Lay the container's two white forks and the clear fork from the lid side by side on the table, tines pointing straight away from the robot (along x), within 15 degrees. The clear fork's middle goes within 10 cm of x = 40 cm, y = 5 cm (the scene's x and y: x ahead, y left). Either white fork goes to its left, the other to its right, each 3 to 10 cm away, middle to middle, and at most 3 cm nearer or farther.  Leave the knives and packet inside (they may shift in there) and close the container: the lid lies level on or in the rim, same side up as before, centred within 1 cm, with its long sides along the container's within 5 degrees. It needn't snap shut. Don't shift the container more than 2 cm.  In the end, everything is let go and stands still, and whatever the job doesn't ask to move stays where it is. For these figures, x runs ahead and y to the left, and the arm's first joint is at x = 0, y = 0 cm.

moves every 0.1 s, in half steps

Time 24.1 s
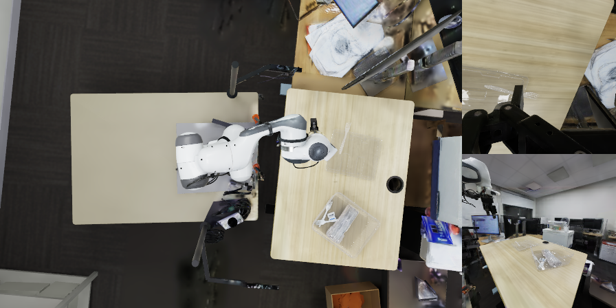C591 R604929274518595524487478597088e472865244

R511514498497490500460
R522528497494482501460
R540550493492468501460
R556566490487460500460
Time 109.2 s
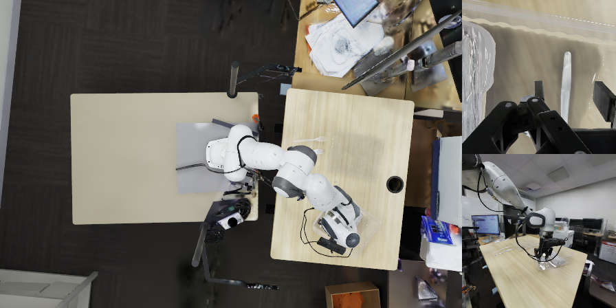C591 R634999160491600504410491542053e572873234

R515542481
R513542482498496496500
R512544481496496492500
R511542483494496491500
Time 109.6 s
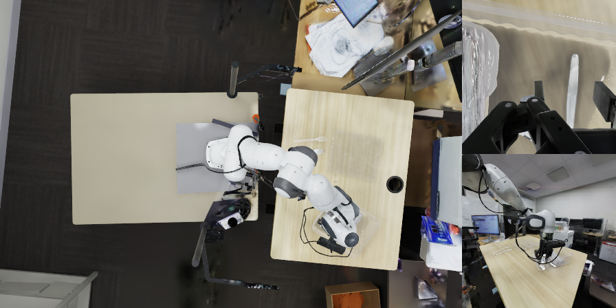C591 R635999160493600503410492542053e572874233

R508538483494496488500
R507534485494498485500
R505528486494498488500
R503522490496496492500
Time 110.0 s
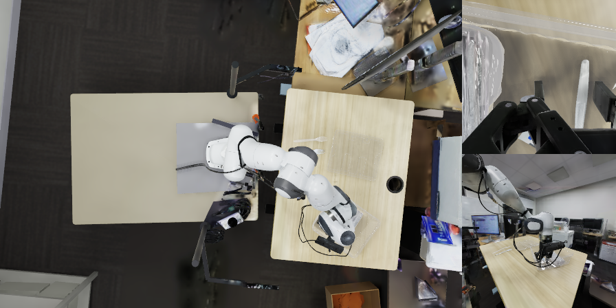C591 R636999159498600501409498542053e573874233

R502518491498496496500
R500518493
R500520493498498496492
R500520493498498496492
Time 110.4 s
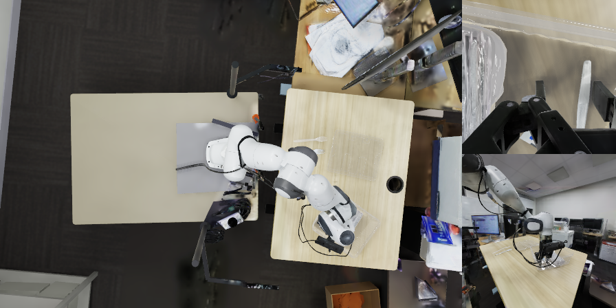C591 R637999159499600500409499542048e573874233

R498520493500498497486
R492522497500498500492
R492524497500498500486
R494524495500498500492
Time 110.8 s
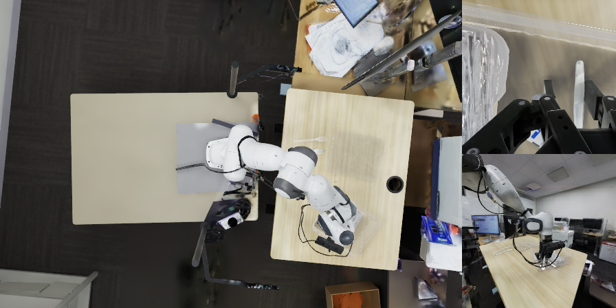C591 R637999158500600500409500542032e572874233

R494524495500498500489
R495526496500498500494
R495526496500498500492
R498526496
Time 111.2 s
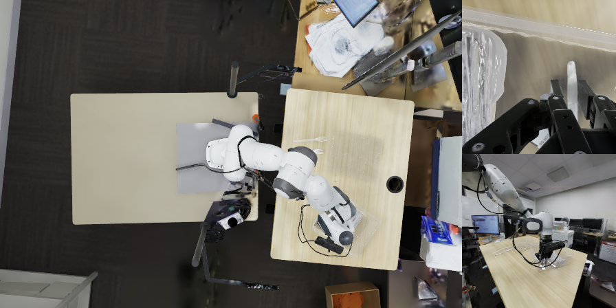C591 R636999158500600500409500542021e572874233

R498524496499496502493
R498524496
R498524496499496502493
R498522496e511512496
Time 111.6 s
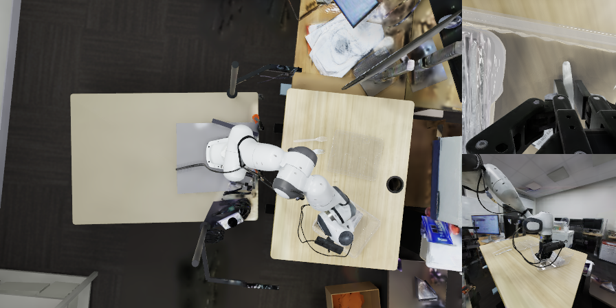C591 R636999158500600500409500542013e572873233

R498522496499498502492
R498520496499498502495
R498520496499498502490
R498520496499498502491
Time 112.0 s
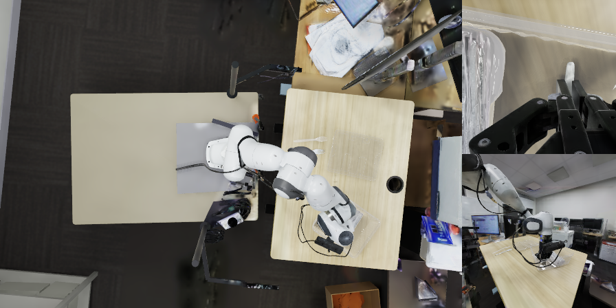C591 R636999159500600500409500542009e572873233

R498520496499498502491
R498520496499498502491
R498520496
R498520496
R498520496
R498520496
R498520496
R498520496
R498520496
R498520496
R498520496
R498520496
R498520496
R498520496
R498520496
R498496496
R498470496
R498426496
R497384498
R494348505
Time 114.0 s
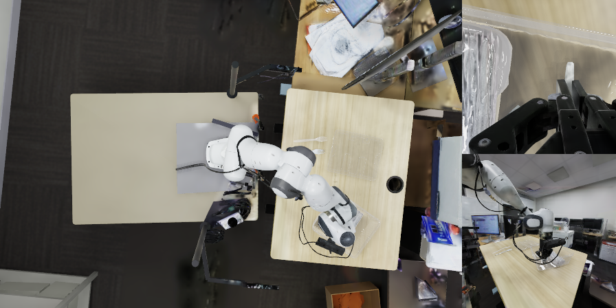C591 R637999158500600499409501540009e568870234

R493328512
R486360542502512501491
R479400567500520503491
R470438585502524504491
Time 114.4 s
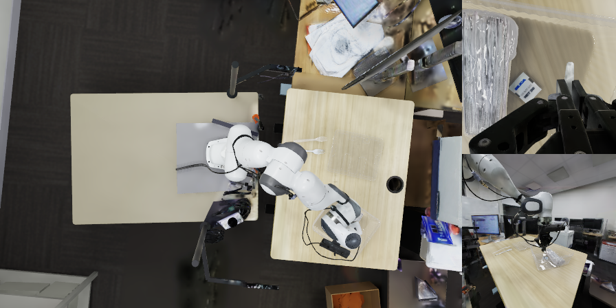C591 R637979162502600500411502545009e558862237

R465470599501526506491
R461484601501528506491
R461488601500528503491
R468488571499522502491
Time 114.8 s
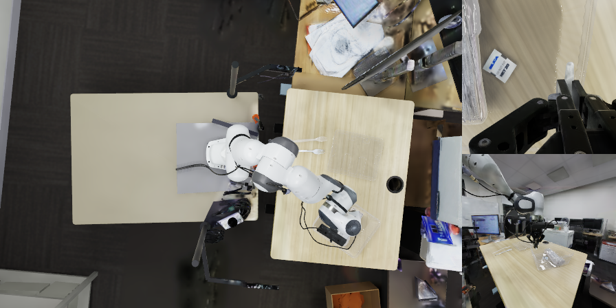C591 R633978178499600501417498555009e549857241

R471488568498522499491
R471488568497524498491
R469490580497528498491
R477490563497520498491
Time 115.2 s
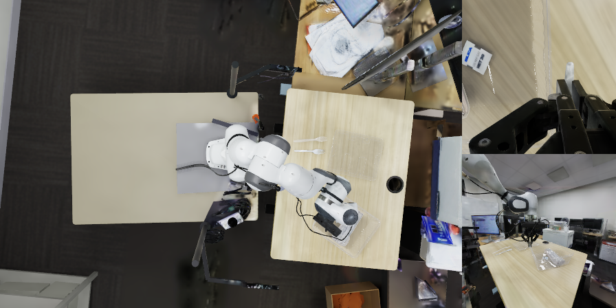C591 R630978188498600501423498564009e542854243

R478490569497520498491
R479490574497524498491
R476492585497528498491
R482492567498520496491
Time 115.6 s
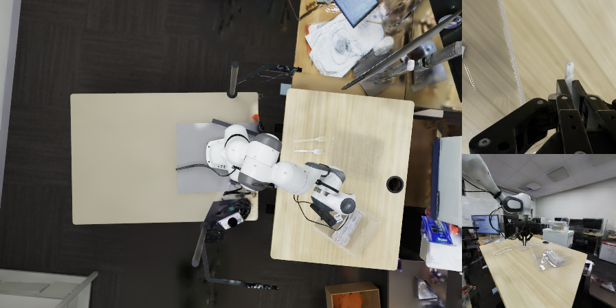C591 R627978200498600501431498572009e535853243

R481492568498522496491
R479492570498524496491
R477494580497528498491
R483494562497520498491
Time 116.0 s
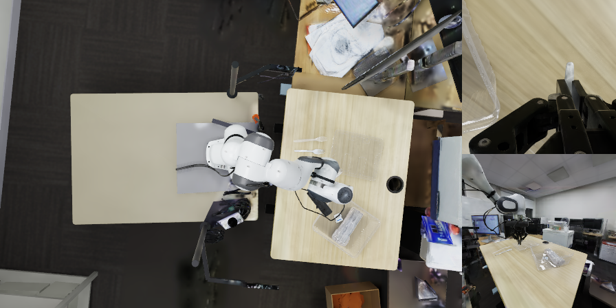C591 R624978211498600501439498579009e528851244

R482496567497520498491
R479498570497524498491
R477500580497528498491
R483498562497520498491
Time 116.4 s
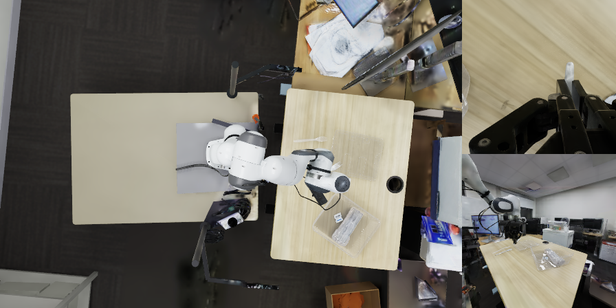C591 R622979222498600501448498585009e524851245

R482500564497522498491
R479502567498524496491
R478506579497528498491
R482504559497520498491
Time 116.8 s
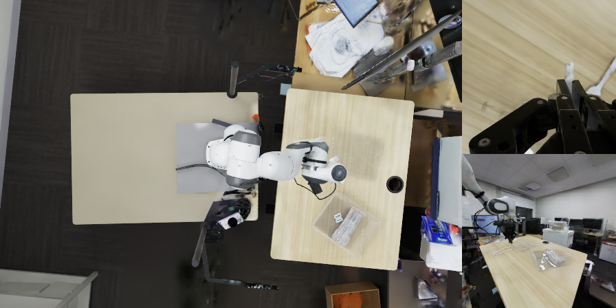C591 R619980233498600501457498590009e520851246

R482506564497522498491
R480508565498524496491
R478512579498528496491
R483508562500522497491
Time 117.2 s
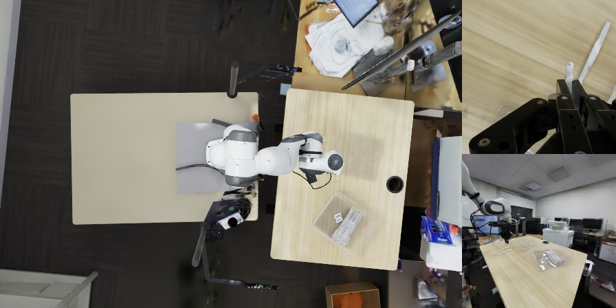C591 R615982244499600500467500594009e517851247

R480512565500522497491
R479514570500524497491
R477518583501528498491
R483514568501522498491
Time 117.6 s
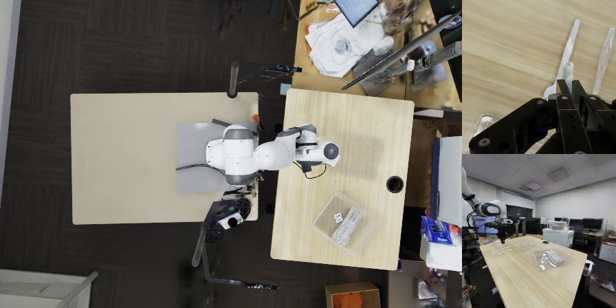C591 R612985254499600499476501597009e516850249

R482514569502524497491
R483516572502526497491
R479520584504530498491
R482516567503522500491
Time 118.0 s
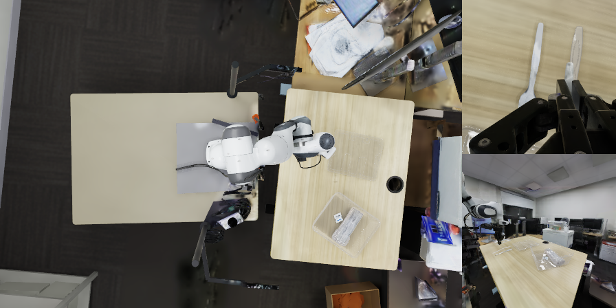C591 R609988264500600499487501599009e516850250

R482518569503524500491
R483522572501526498491
R481528581501528498491
R483542575502524501491
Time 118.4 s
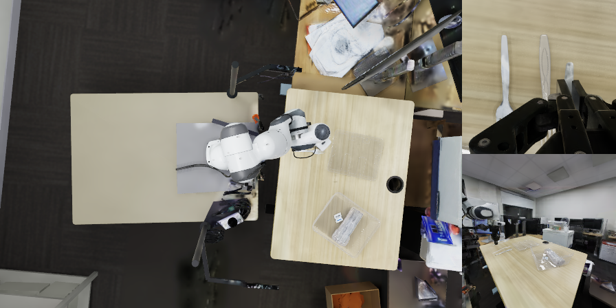C591 R606990275501600499498501600009e517850252

R487550563502520501491
R493554545502516501491
R500552530502512501491
R503548520502510501491
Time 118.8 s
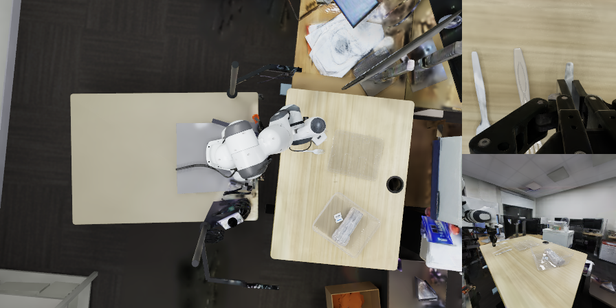C591 R604997280501600499504501600009e523851255

R505540514500508503491
R504534511500506503491
R504526511
R507522510
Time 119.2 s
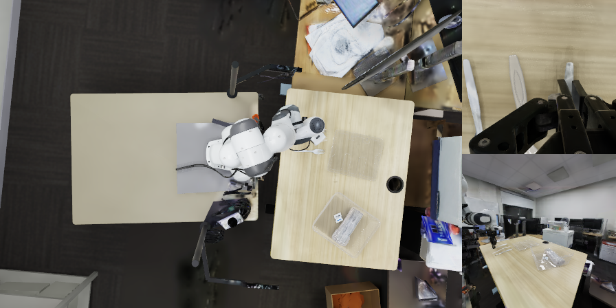C591 R603999281500600499505501600009e528851256

R508522509
R508524509
R508524509
R508518509
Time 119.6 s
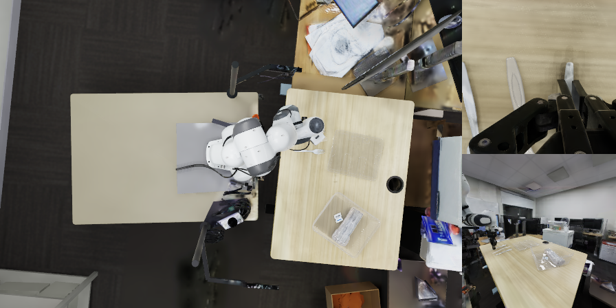C591 R603999281500600499505501600009e530852257

R508512509
R510508507502504501518
R510506507502504501518
R510504507502504501518
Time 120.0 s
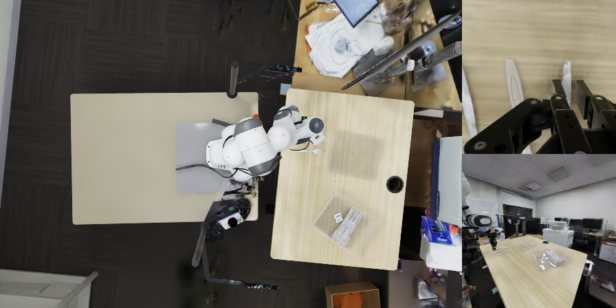C591 R603999281500600500505500600022e531852258

R510504507502504501509
R508504506
R505502504
hold
